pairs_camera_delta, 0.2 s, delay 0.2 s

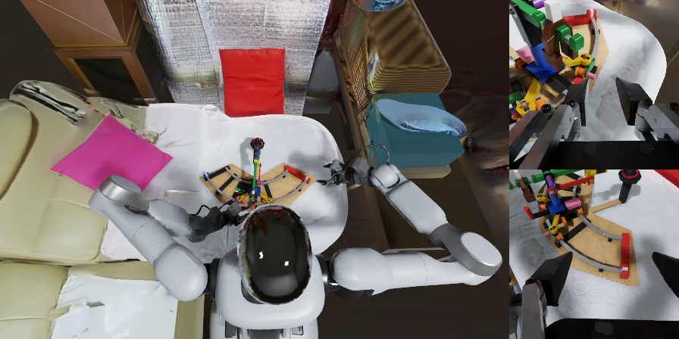R 301 20 1208, -61 -2 79, 50 -79 36, 83. L -24 196 1256, 72 -14 68, 57 68 -47, 32. Camera 1396, -1 -47 -88

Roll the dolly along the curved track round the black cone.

R: position x=+38 y=+29 z=-8 rotation rx=+0.8 ry=+1.8 rz=+3.2 grip=+1 | L: position x=-9 y=+2 z=+34 rotation rx=+3.3 ry=+5.3 rz=+5.3 grip=+1
